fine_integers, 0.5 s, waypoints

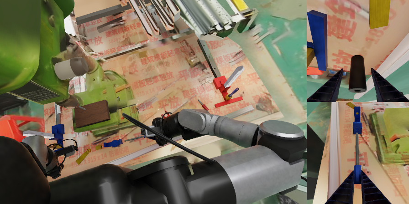R 179 -159 53, 7 76 -65, 100 -10 -1, 16. L 183 319 38, -9 33 -94, -96 -28 0, 62. Camera 74 -247 843, 31 1 -95, -31 -94 -11
17891,-15909,5298,-18013,-16273,-8244,1567,18282,31934,3818,-23183,17394,4115,6203

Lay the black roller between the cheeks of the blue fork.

17894,-15909,5295,-18004,-16267,-8247,0,18056,32119,3512,-23245,17410,4177,0
